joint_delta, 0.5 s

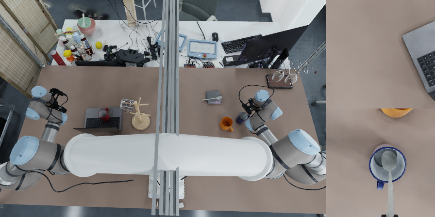R joints 67 -93 108 -83 115 272, 504 -653 173, 15 -21 -97, 86 50 2, 12. L joints -87 -81 -107 -90 -132 12, 437 788 237, 4 6 -100, -33 -94 -7, 88. Camera -171 -4 1634, 41 2 -91, 2 -100 -1

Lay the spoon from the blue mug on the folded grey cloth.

R552575537348525353488
